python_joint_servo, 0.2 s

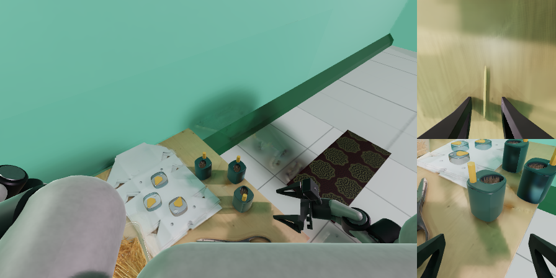R joints 33 64 1 -117 24 -17 -50, 358 -153 68, 29 89 -36, 95 -31 0, 85. L joints 14 75 3 -92 -63 -57 -39, 330 470 12, -1 -1 -100, -57 82 0, 30. Torso joints 240. Base. Camera 65 60 653, 69 0 -72, 0 -100 0
right.servo_j([0.574, 1.121, 0.014, -2.041, 0.422, -0.294, -0.875])
right.gripper.move(0.085)
left.servo_j([0.239, 1.317, 0.060, -1.612, -1.095, -0.999, -0.673])
left.gripper.move(0.030)
torso.move(0.240)
base.move(0.000, 0.000, 0.000)

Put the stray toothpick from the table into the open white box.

right.gripper.move(0.086)
left.servo_j([0.236, 1.314, 0.057, -1.610, -1.093, -1.004, -0.675])
left.gripper.move(0.024)
